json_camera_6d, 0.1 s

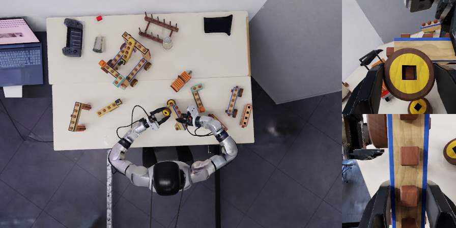R 43 19 1385, -87 -15 47, 45 -62 64, 31. L -26 -8 1353, 87 -49 1, 43 78 45, 51. Camera 1505, 0 -5 -100
{"right": {"position": [0.043, 0.019, 1.385], "rotation": [-0.198, -0.773, -0.603, 0.453, -0.617, 0.643], "gripper": 0.031}, "left": {"position": [-0.026, -0.008, 1.353], "rotation": [0.226, 0.385, -0.895, 0.430, 0.785, 0.446], "gripper": 0.051}}

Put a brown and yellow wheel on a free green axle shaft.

{"right": {"position": [0.044, 0.018, 1.386], "rotation": [-0.197, -0.775, -0.601, 0.458, -0.615, 0.642], "gripper": 0.000}, "left": {"position": [-0.029, -0.003, 1.349], "rotation": [0.226, 0.383, -0.896, 0.431, 0.785, 0.444], "gripper": 0.010}}
